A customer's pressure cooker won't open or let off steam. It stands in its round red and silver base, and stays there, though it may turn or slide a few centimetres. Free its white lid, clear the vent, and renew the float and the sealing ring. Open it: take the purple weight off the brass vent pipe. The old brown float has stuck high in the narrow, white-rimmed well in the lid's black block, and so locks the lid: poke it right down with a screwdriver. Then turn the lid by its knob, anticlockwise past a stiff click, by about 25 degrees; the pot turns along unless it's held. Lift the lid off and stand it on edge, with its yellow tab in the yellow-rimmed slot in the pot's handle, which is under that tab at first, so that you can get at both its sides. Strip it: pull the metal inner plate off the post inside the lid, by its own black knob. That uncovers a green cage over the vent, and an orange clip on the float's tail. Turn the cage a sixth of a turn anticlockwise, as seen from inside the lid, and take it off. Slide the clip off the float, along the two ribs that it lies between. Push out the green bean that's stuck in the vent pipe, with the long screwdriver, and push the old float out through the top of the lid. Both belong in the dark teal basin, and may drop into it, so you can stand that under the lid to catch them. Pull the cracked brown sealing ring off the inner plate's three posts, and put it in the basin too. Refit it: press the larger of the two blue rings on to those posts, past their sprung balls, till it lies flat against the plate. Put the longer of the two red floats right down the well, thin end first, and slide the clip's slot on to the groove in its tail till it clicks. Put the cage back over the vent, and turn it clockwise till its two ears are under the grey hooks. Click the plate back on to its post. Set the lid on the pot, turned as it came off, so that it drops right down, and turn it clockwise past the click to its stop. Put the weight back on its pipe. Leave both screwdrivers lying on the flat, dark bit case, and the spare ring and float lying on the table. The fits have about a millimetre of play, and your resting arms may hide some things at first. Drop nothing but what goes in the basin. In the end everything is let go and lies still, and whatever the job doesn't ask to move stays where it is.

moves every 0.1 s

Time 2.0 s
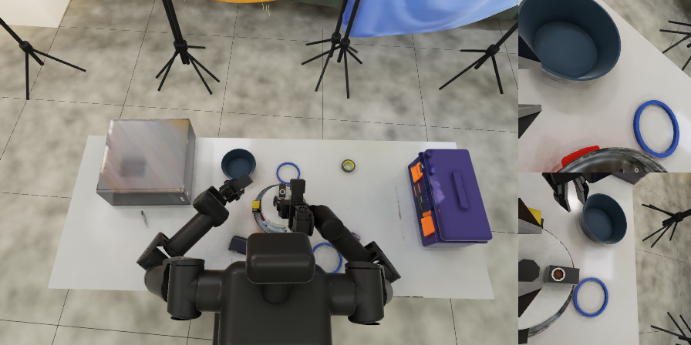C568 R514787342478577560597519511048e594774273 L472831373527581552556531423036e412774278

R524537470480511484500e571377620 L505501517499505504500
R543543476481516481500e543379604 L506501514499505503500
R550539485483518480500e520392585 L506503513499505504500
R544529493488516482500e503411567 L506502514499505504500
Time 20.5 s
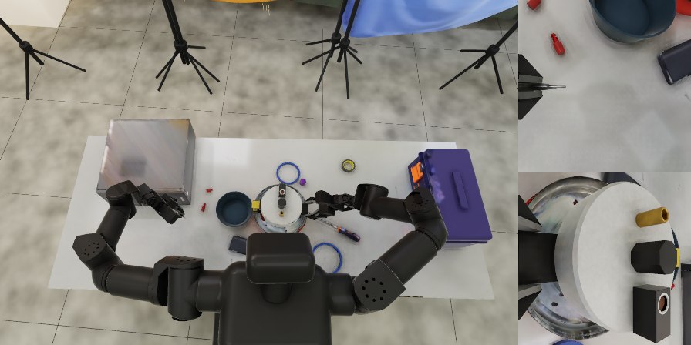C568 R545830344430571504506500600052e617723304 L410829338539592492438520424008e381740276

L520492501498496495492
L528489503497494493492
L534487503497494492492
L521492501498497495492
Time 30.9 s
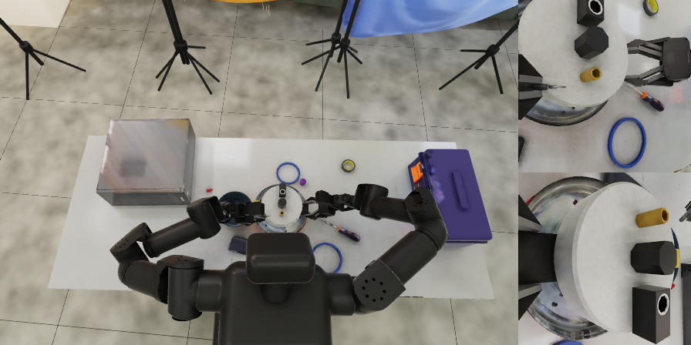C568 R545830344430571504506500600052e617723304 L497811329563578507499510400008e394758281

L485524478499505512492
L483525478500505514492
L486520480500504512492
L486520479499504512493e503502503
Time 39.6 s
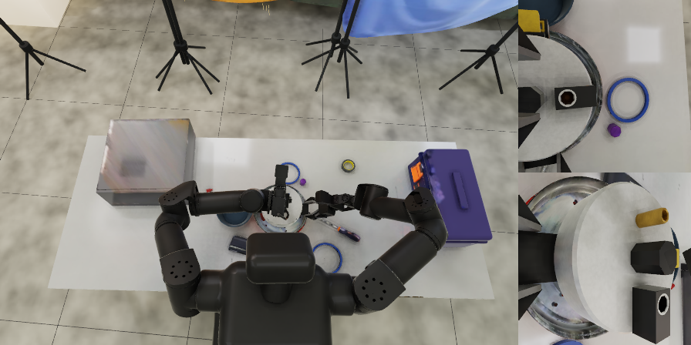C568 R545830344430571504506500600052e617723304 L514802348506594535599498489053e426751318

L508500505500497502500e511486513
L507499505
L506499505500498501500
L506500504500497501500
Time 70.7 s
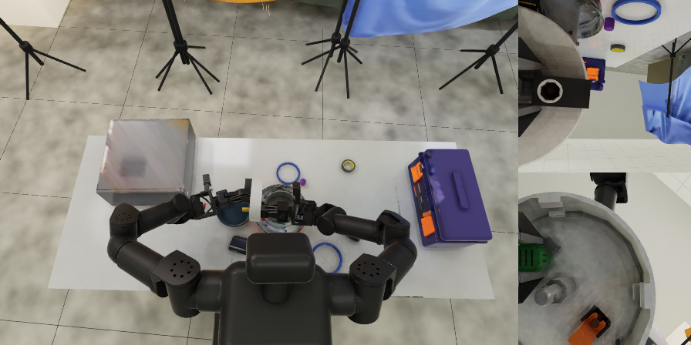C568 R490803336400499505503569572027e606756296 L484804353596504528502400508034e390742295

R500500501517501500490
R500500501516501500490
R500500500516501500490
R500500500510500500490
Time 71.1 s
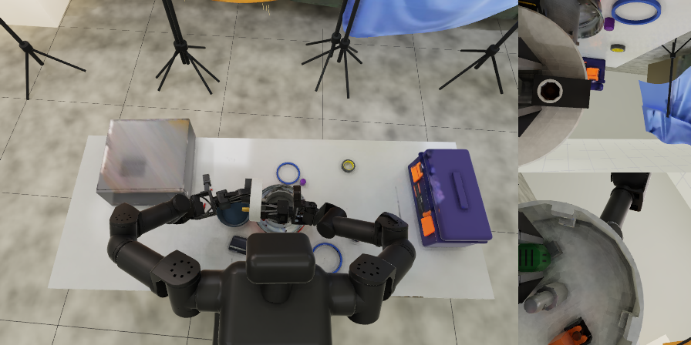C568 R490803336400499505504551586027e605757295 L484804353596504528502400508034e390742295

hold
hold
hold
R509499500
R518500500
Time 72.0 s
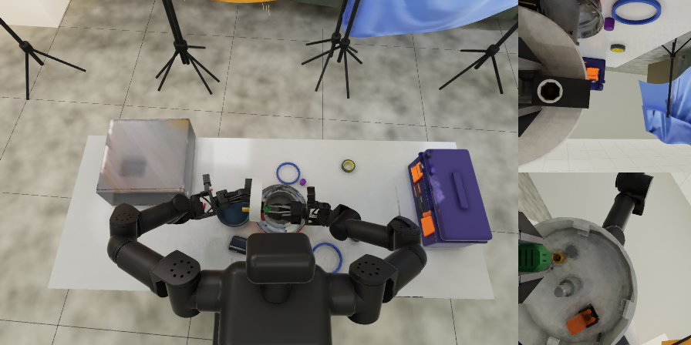C568 R505804334400503505506549587027e613752290 L484804353596504528502400508034e390742295

R531513484501499487490
R522509488501500490490
R521510487501499489490
R525513482501498485490
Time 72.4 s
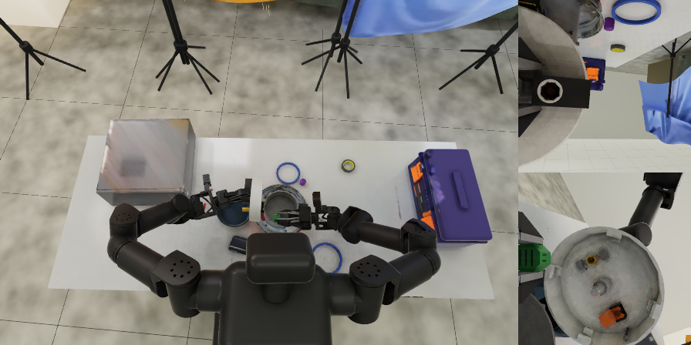C568 R515809328402520504513546588027e621745286 L484804353596504528502400508034e390742295

R522509487501500488490e516485485
R520509487501500488490e514486485
R524513484501499485490
R519508490501499490490
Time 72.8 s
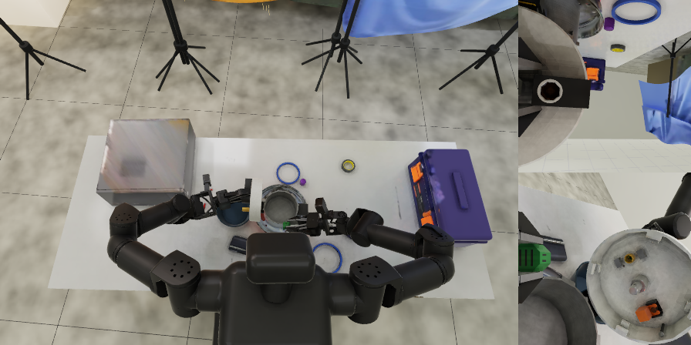C568 R524814322408539503520542589027e627737280 L484804353596504528502400508034e390742295

R517508492501499489490
R522513488501498483490
R525514489501498481490
R522513492502498482490
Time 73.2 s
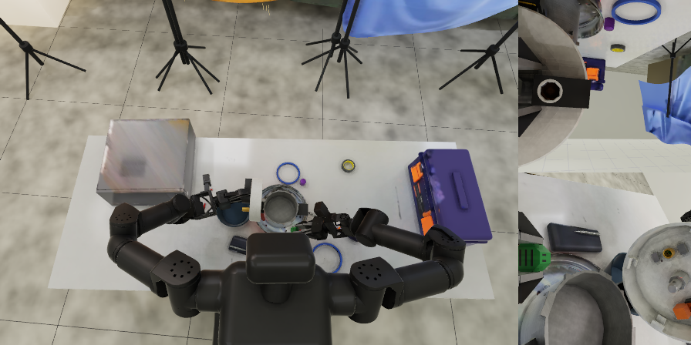C568 R533820318420560501527535590027e630732278 L484804353596504528502400508034e390742295

R520513495502498482490
R518513497501497482490
R516512499501497482490
R515512500502497482490
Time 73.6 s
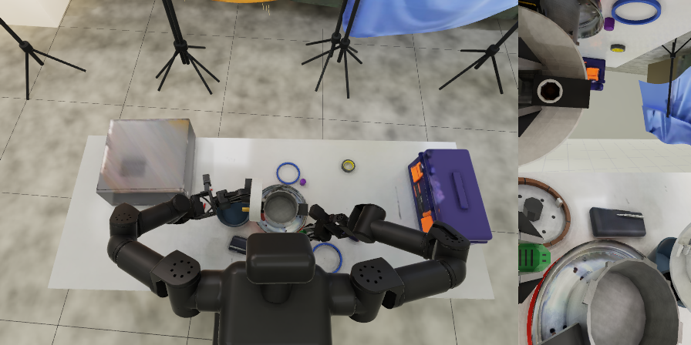C568 R542827317440580499533526591027e630730279 L484804353596504528502400508034e390742295

R513512500502497483490
R512513501501497483490
R510514501501497482490
R509515502502497482490e485515519
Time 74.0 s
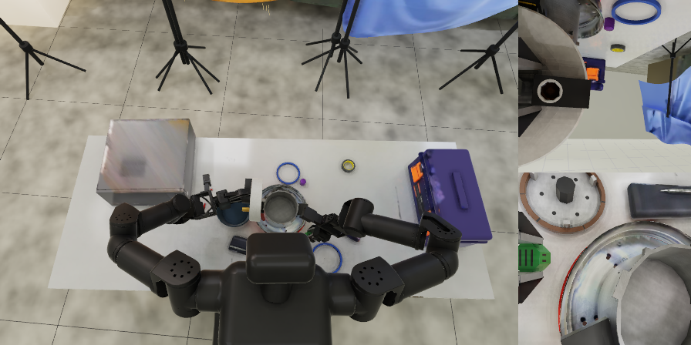C568 R548834317464593499535515592027e626732287 L484804353596504528502400508034e390742295

R507516502502497482490e482519520
R505518501501497483490
R505518502501497483490
R506518502502498483490
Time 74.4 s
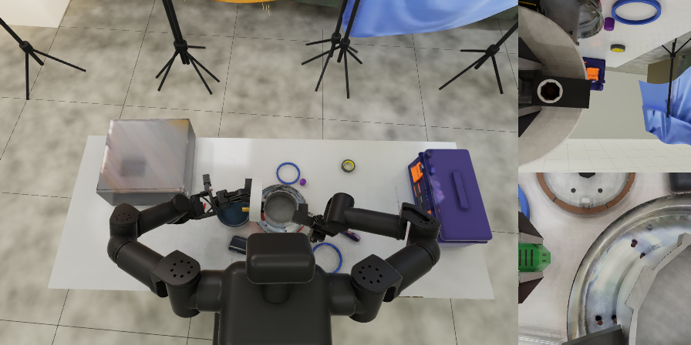C568 R551841318489599500534504594027e617740296 L484804353596504528502400508034e390742295

R502511501501499491490
R500510499500499495490
R503512501500500495490
R501512499499499496490
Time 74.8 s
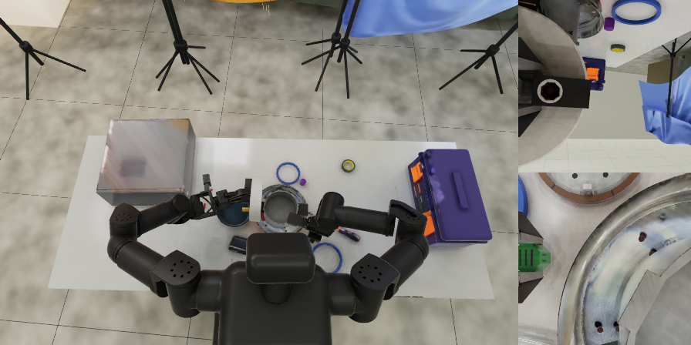C568 R552846318498600500534501594027e612744299 L484804353596504528502400508034e390742295

R502507499500500497490
R501506498
R500507498
R501508499e497498505
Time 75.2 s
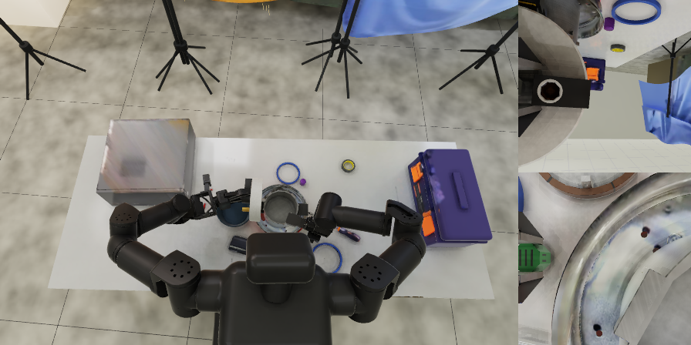C568 R552848318500600500534500594027e610746300 L484804353596504528502400508034e390742295

R501508498e497497505
R502508499
R501505500
R501502498500499500514
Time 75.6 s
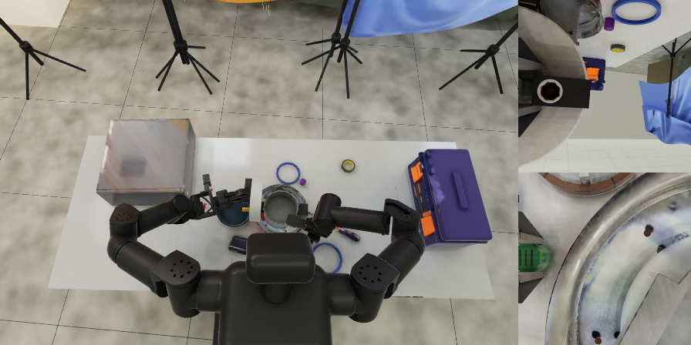C568 R552851318500600500534500594028e609745301 L484804353596504528502400508034e390742295

R501501498500499500513
R501501498499500500511
hold
hold
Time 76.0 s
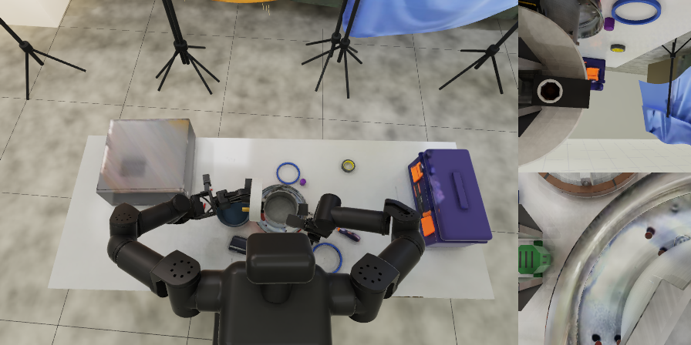C568 R552851318500600500533500594039e610745301 L484804353596504528502400508034e390742295

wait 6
R498480501501499502500
R497461503501499505500
R493458510503497512500
R490464513505496517500
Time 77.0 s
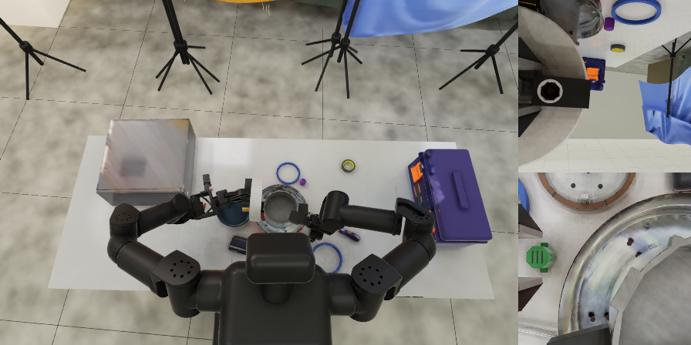C568 R550838320487599502530502595039e617738298 L484804353596504528502400508034e390742295

R491468510504496517500
R490470509503496517500
R486472513504497517488
R484474514503497518488
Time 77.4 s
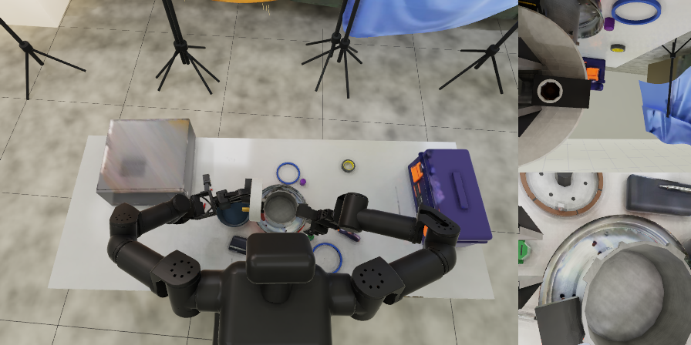C568 R545827324465594505525504597036e625730290 L484804353596504528502400508034e390742295

R480479517503496517492
R479483520503497515500
R484489515502498510500
R483492516501499510500
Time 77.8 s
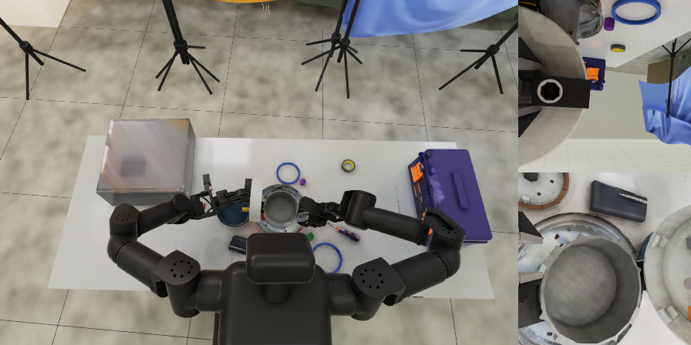C568 R536819332444582507519505598028e627728288 L484804353596504528502400508034e390742295

R475490519501498512500
R477491519502498511500
R477491519502498512500e492514505
R475491521502497514500e491517506
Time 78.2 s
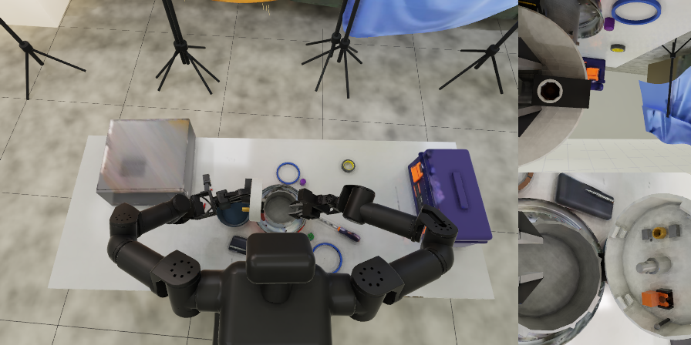C568 R527815338431573506515505599028e624732290 L484804353596504528502400508034e390742295

R478492518502498511500
R479492518502499511500
R475489520503498515500
R482493516502498511500
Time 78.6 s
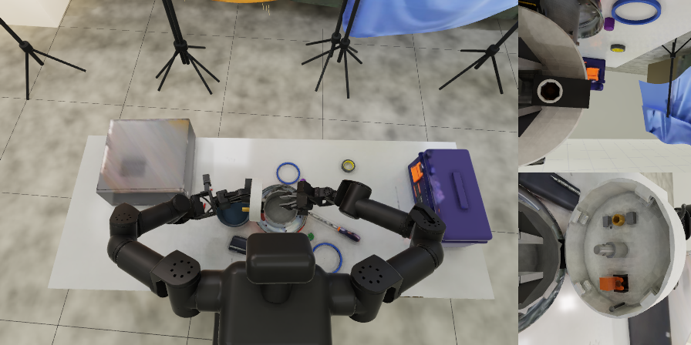C568 R517811347418557507510503599028e620737294 L484804353596504528502400508034e390742295

R484495514501499510500
R481491516502499512500
R482492514502499511500
R491497508501499506500
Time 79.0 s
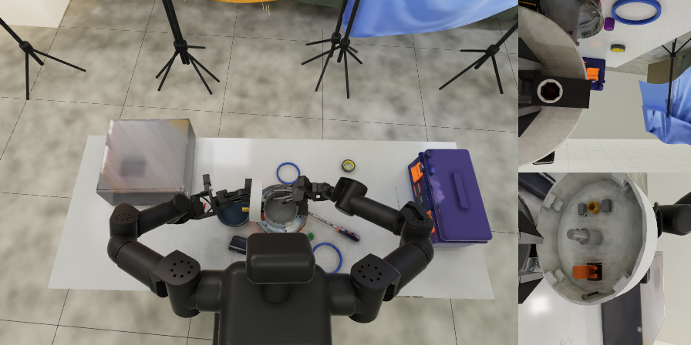C568 R510808353410543506507502600028e615743297 L484804353596504528502400508034e390742295

R493497507501499505500
R491495508501500506500
R490496508501500506500
R493497506501499505500
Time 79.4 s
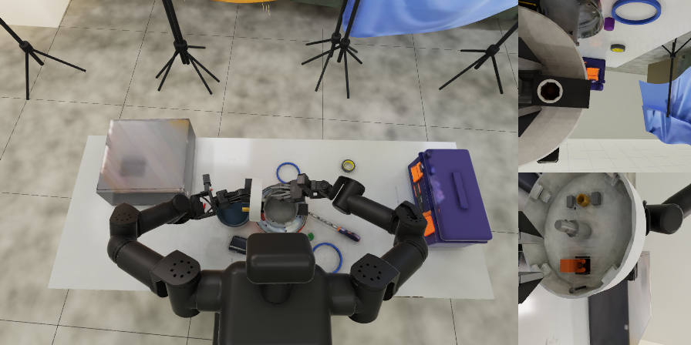C568 R507806355407536505506501600028e612746298 L484804353596504528502400508034e390742295

R494497506501499504500
R494497506501500503500
R493497505500500504500
R494497504500500504500
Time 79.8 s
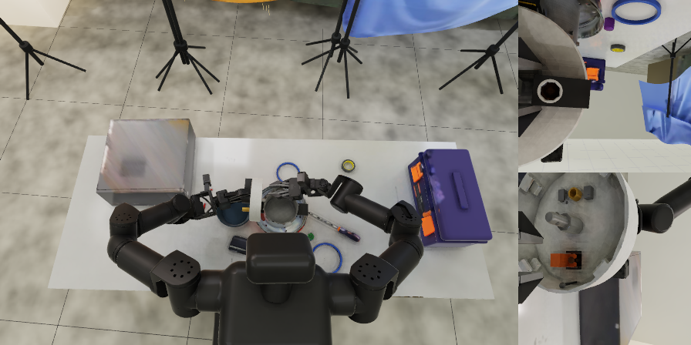C568 R505805357405531505505500600028e609748299 L484804353596504528502400508034e390742295

R496498503
R498498502
R499499501
hold
hold
R499499501
R499499501
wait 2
R489499500500501504500
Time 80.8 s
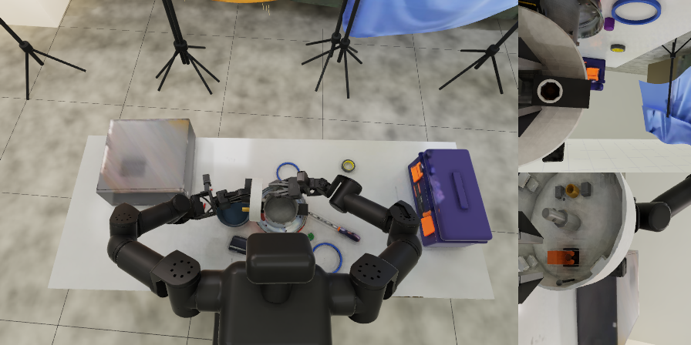C568 R504804358405529506506500600028e608749300 L484804353596504528502400508034e390742295

R482499500500502506500
R482501498499501505500
R487502500
R489503501
